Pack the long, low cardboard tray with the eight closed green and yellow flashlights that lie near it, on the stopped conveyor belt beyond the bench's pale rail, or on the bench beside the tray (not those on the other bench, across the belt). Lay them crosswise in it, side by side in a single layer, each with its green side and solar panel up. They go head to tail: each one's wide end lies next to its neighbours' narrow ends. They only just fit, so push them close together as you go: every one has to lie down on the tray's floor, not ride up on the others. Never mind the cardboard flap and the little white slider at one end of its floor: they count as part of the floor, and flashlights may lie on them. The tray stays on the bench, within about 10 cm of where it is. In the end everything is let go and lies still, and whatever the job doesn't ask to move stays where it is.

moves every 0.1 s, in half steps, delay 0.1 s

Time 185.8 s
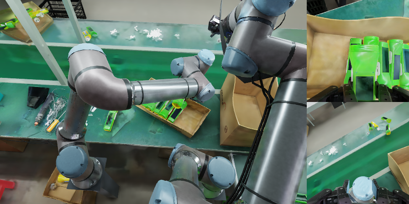C555 R565598390504576564584532456049 L546702393479598501417482552040

L546496356507510503490
L529496402504508502490
L515496441
L508498470
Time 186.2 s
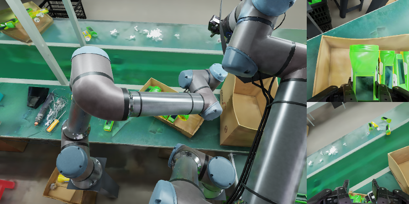C555 R565598390504576564584532456049 L553702375478597504420480556040

L501498484
L500498493
L498498497
L497496499
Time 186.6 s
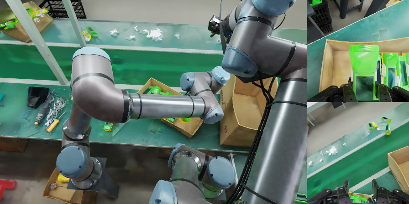C555 R565598390504576564584532456049 L554702372478597505420479556040

hold
hold
hold
hold
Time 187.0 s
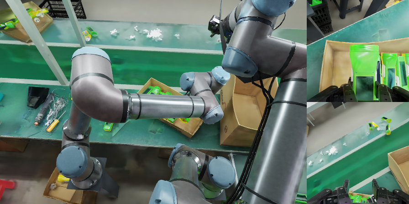C555 R565598390504576564584532456049 L553701372478597505420479556040

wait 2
L498514501
L497526502
L497530502
L495540503
L493546505
L495542503
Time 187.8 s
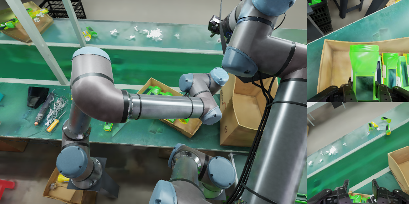C555 R565598390504576564584532456049 L553704372478597505420479556040

L493546505
L493546505
L493544505
L495546506
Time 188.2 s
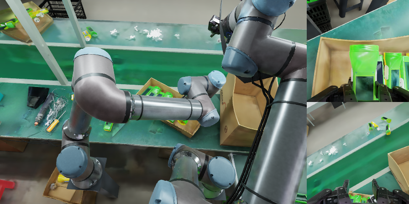C555 R565598390504576564584532456049 L552709373478597505420479556040

L495548506
L496544505
L496544505
L496544505
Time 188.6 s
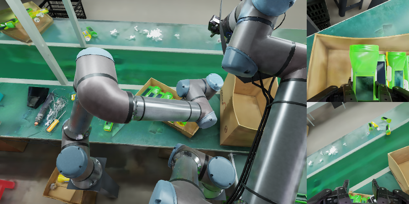C555 R565598390504576564584532456049 L551714373478597505420479556040

L496544505
L496542505
L496540505
L496538505
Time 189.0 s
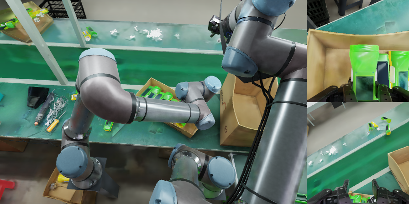C555 R565598390504576564584532456049 L551719374478597505420479556040

L496534505
L498528504
L498526504
L498524504
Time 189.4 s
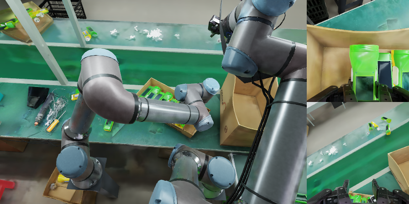C555 R565598390504576564584532456049 L551722375478597505420479556040

L498522504
L498522504
L498520504
L497520502
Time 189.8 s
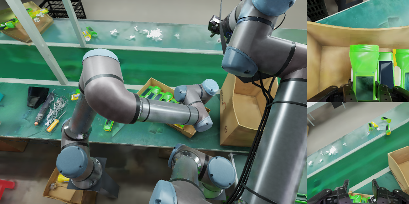C555 R565598390504576564584532456049 L550724375478597505420479556040

L498518501
L498516501
L497514502
L497512502
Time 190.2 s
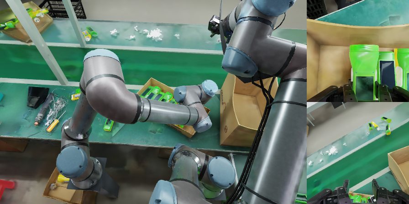C555 R565598390504576564584532456049 L550726375478597505420479556040

L495512503
L495512503
L495510503
L495510503
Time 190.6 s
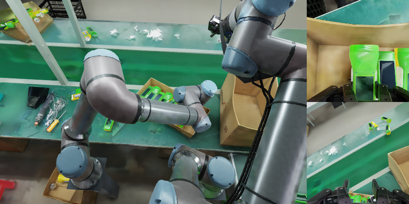C555 R565598390504576564584532456049 L550727376478597505420479556040

L495510503
L495510503
L495510503
L495510503
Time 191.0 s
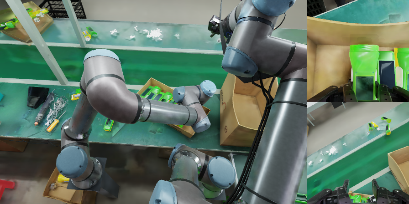C555 R565598390504576564584532456049 L549728376478597505420479556040

L495510503
L497510502
L498508501
L498508501
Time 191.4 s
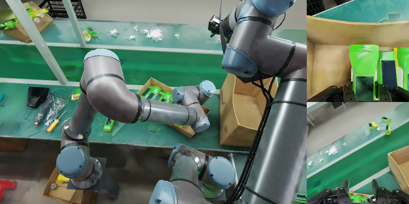C555 R565598390504576564584532456049 L549728377478597505420479556040

L500506500
L500506500
L500504500
hold
hold
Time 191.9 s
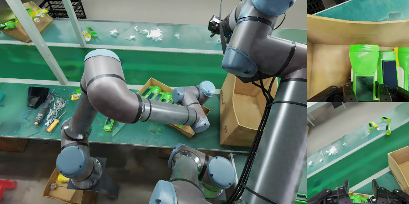C555 R565598390504576564584532456049 L548729377478597505420479556040

hold
L500500500500500500514
L502498499500500500508
L502498499500500500508
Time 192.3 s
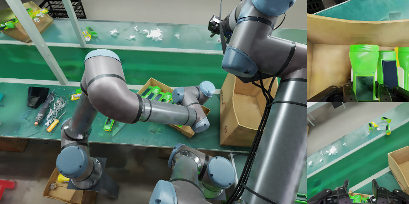C555 R565598390504576564584532456049 L548729377478597505420479556040

L502498499500500500508
L503488498500500500505
L505476497
L508464494
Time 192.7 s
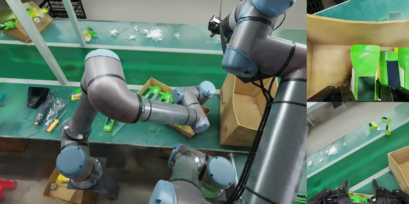C555 R565598390504576564584532456049 L548729377477597505420479556047

L508454494
L510448493
L510446493
L510446493
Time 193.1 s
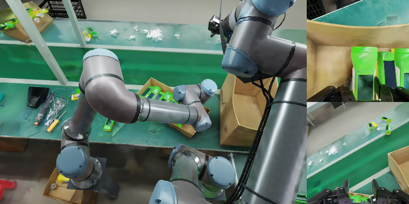C555 R565598390504576564584532456049 L549725376477597505420479557047

L509454496
L509454496
L509454496
L508450494
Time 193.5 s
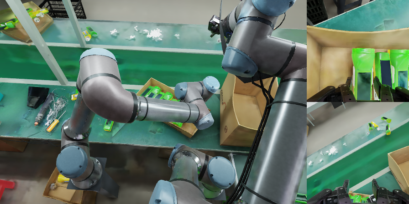C555 R565598390504576564584532456049 L550720376477597505420479557047

L510448493
L510446493
L510446493
L510446493
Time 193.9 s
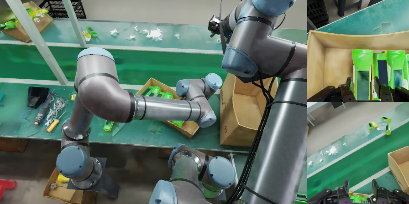C555 R565598390504576564584532456049 L551714375477597505420479557047

L508454494
L508454494
L508454494
L508450494
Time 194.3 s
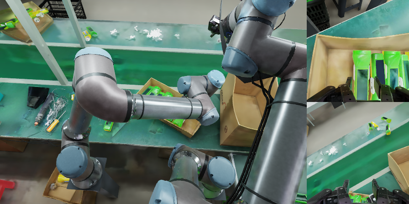C555 R565598390504576564584532456049 L552709374477597505420479557047

L508448494
L510446493
L510446493
L510446493
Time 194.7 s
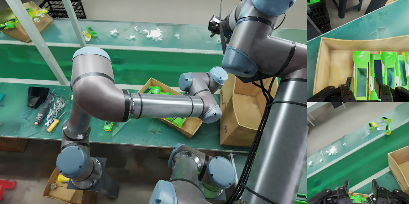C555 R565598390504576564584532456049 L552703374477597505420479557047

L508454494
L507466495
L505476497
L503486498
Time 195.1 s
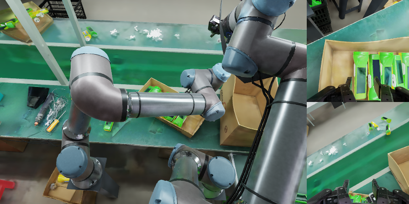C555 R565598390504576564584532456049 L553698373477597505420479557047

L502490499
L502494499
L502494499
L502494499
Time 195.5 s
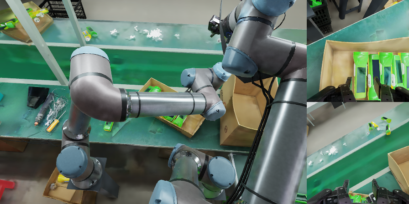C555 R565598390504576564584532456049 L553697373477597505420479557047

L502496499
hold
hold
hold
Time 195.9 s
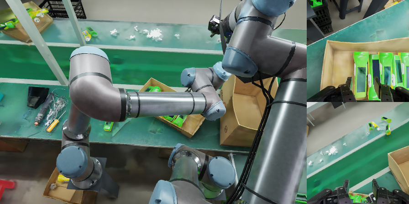C555 R565598390504576564584532456049 L554697373478597505420479556047

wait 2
L488502508500498500500
L457500525499494498500
L406500550497490495500
L344504576495484493500
L280508594493478490500
L312508576494482492500
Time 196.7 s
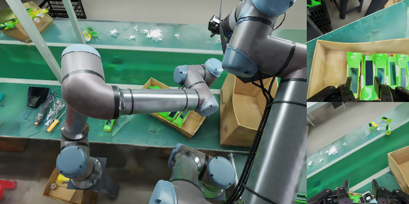C555 R565598390504576564584532456049 L544696378479598503418481554047

L269514574495478489500
L230524563494474487500
L276522545495478489500
L237532531496474488500
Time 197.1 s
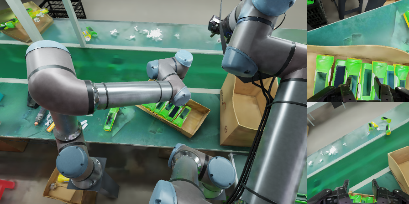C555 R565598390504576564584532456049 L517697388484599499412486546047

L214544508495472486500
L267538501498478489500
L246550481498474487500
L245558458498474487500
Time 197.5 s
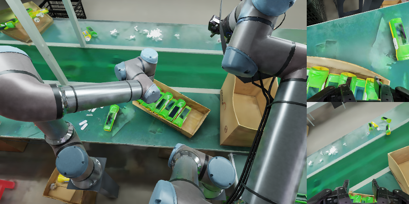C555 R565598390504576564584532456049 L486701391489599496407491537047

L297550460499480488500
L296556444499478488500
L315558436500480490500
L331558432500482490500
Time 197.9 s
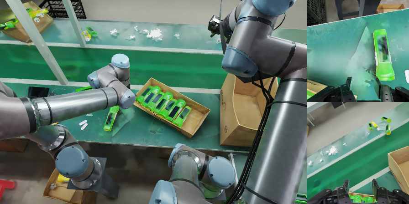C555 R565598390504576564584532456049 L460707386495600495404496528047

L365548442502486492500
L409534456501490494500
L445522473501494497500
L470514484
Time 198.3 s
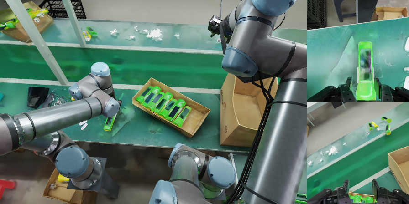C555 R565598390504576564584532456049 L443713379499600495402500521047

L484508491
L492506496
L496504498
hold
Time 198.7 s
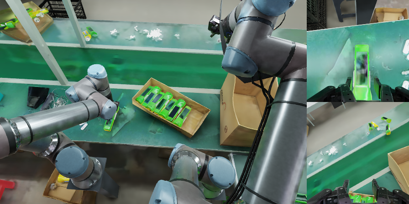C555 R565598390504576564584532456049 L441714378499600495402500520047

hold
hold
hold
L502512499500500500516
L502524499500500500516
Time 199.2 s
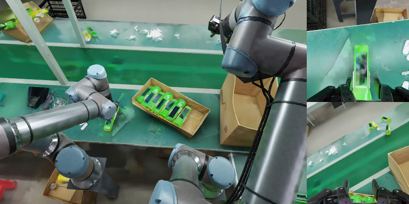C555 R565598390504576564584532456049 L440714378499600495402500520047

L502526499500500500516
L503532501500500500516
L503534501
L503534501
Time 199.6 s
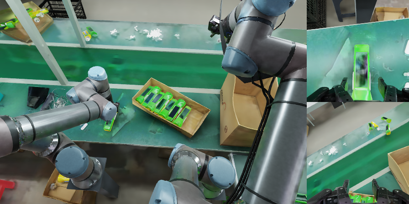C555 R565598390504576564584532456049 L440717378499600495402500520063

L503534501
L502532499
L502530499
L500528500
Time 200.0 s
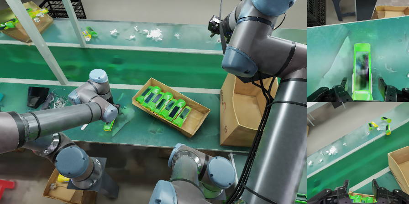C555 R565598390504576564584532456049 L441721378499600495402500520063

L500524500
L500522500
L500520500
L500520500
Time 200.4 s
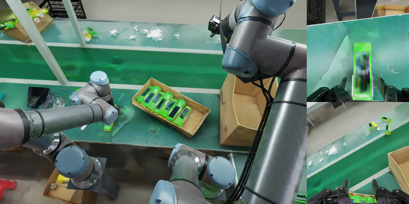C555 R565598390504576564584532456049 L441724378499600495402500520063

L500518500
L500516500
L501514502
L501512502
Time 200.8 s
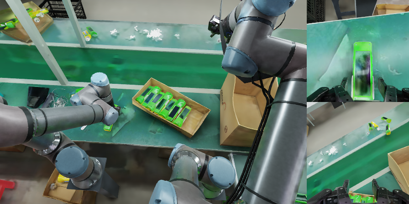C555 R565598390504576564584532456049 L440727378499600495402500520063

L501510502
L500510500
L500510500
L500510500
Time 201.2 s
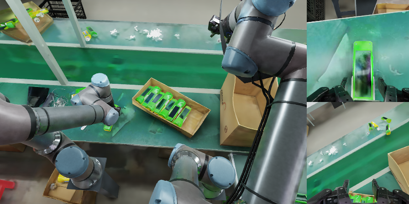C555 R565598390504576564584532456049 L441728378499600495402500520063

L500508500
L500508500
L500508500
L500508500
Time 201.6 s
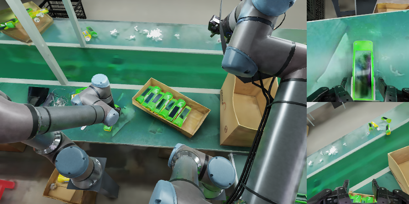C555 R565598390504576564584532456049 L441729378499600495402500520063

L500508500
L500508500
L500508500
L502508499
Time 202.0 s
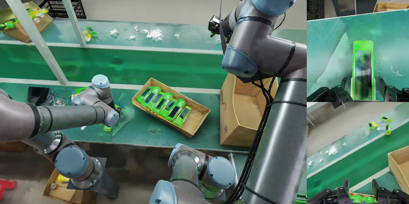C555 R565598390504576564584532456049 L440730378499600495402500520063

L502506499
L503504501
L501502502
hold
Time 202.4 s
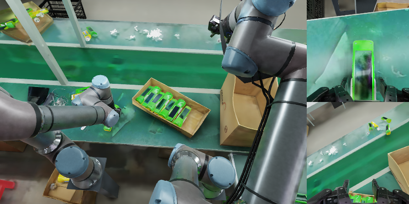C555 R565598390504576564584532456049 L440731378499600495402500520063

hold
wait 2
L501498502500500500460
L501498502500500500460
L501498502500500500460
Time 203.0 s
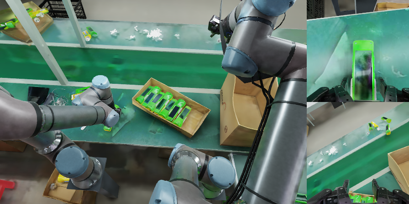C555 R565598390504576564584532456049 L441731378499600495402500520063

hold
L499500498500500500460
L499500498500500500461
L499500498500500500461
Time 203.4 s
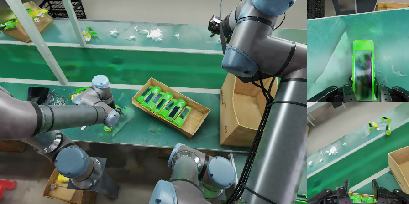C555 R565598390504576564584532456049 L441731378499600495402500520040

L499500498500500500461
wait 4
L500488500
L500476500
L501472502
L504462502
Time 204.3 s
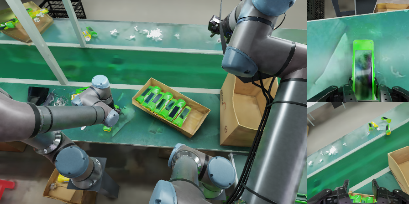C555 R565598390504576564584532456049 L440730378499600494402500520040

L504458502
L504460502
L505458504
L507456503
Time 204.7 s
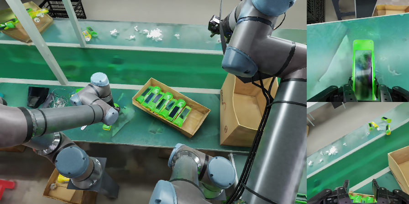C555 R565598390504576564584532456049 L440726377499600494402500520040

L507458503
L509456503
L511456502
L513460501
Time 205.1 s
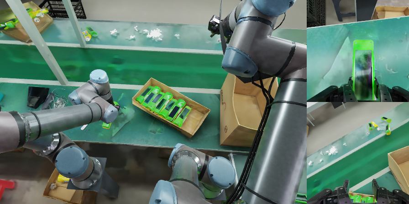C555 R565598390504576564584532456049 L441721378499600494402500520040

L516458501
L516456501
L516460501
L516458501
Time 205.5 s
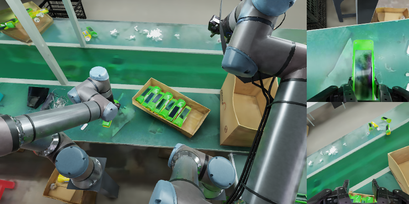C555 R565598390504576564584532456049 L442716377499600494402500520040

L518456502
L516460501
L517458503
L517458500
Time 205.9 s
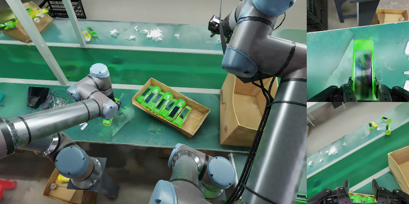C555 R565598390504576564584532456049 L444711377499600494402500520040

L516460501
L513470501
L508480502
L507488503
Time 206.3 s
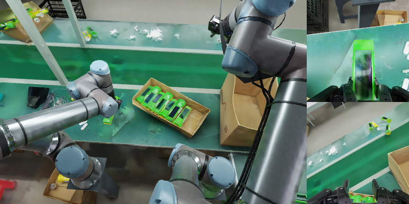C555 R565598390504576564584532456049 L445707377499600494402500520040

L504492502
L504494502
L504496502
L504496502
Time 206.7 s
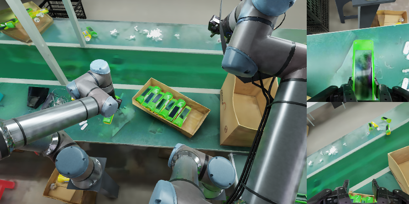C555 R565598390504576564584532456049 L445706377499600494402500520040

hold
hold
hold
hold
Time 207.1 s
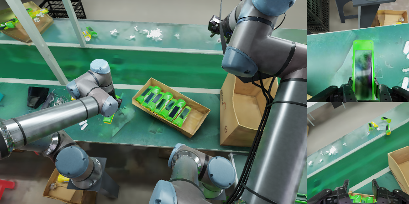C555 R565598390504576564584532456049 L446706378499600495402500520040

hold
L515498507
L561486521501506497490
L631472541498514494490
L714460556499524491490
L691464548499520491490
L756462544498526489490
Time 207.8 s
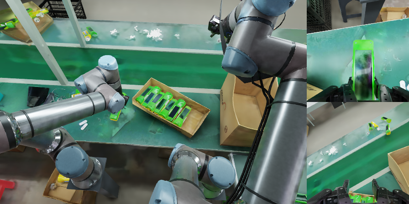C555 R565598390504576564584532456049 L459703382501600494403502525040

L697474529499520491490
L765476518496526488490
L708484509497520492490
L776488491495528489490
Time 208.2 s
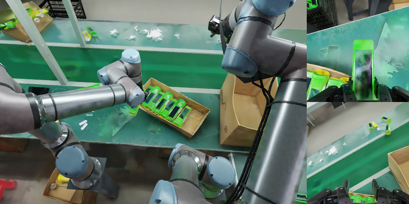C555 R565598390504576564584532456049 L486699386504600493406506534040

L715494488497522492490
L775502461495528489490
L711504464497520492490
L754512439494524492490
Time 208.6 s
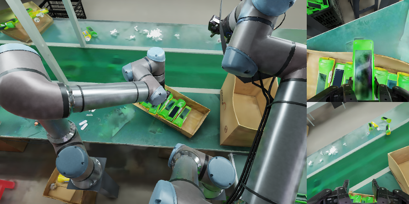C555 R565598390504576564584532456049 L515698385507599491411510543040

L768520417493526490490
L716518426494522492490
L704522419494522492490
L656520431497516495490
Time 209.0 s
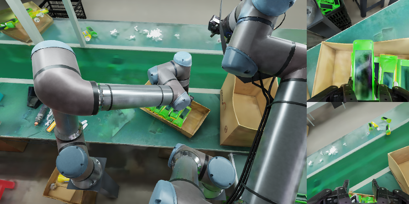C555 R565598390504576564584532456049 L544699377510599488416515552040

L608516449498512497490
L569512467499506498490
L536508482
L519504492
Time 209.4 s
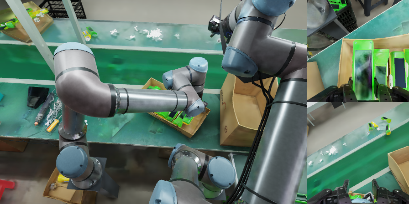C555 R565598390504576564584532456049 L559701370511598486419517556040

L509504496
L504502499
hold
hold
